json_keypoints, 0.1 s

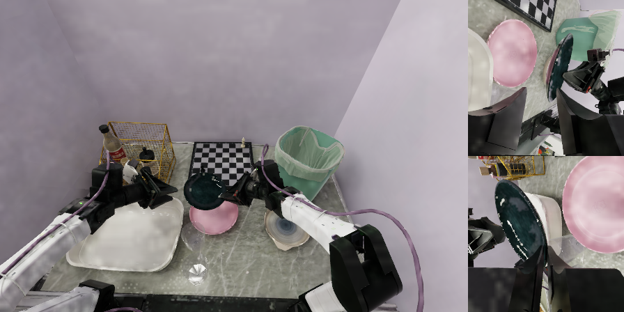R 319 -38 176, 44 74 -51, -8 -53 -84, 4. L 297 150 213, 67 -57 -48, 19 -50 85, 40. Camera -99 -64 803, 70 0 -71, 3 -100 2
{"right": {"points": [266.2, -127.2, 236.7, 319.6, -31.9, 185.7, 317.8, -44.5, 165.8]}, "left": {"points": [216.6, 218.5, 270.7, 302.2, 135.2, 238.4, 290.9, 165.0, 187.5]}}

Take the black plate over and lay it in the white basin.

{"right": {"points": [273.8, -125.7, 247.4, 332.9, -32.1, 200.2, 332.3, -42.4, 183.1]}, "left": {"points": [216.8, 218.5, 270.7, 302.4, 135.3, 238.6, 291.3, 164.8, 187.8]}}
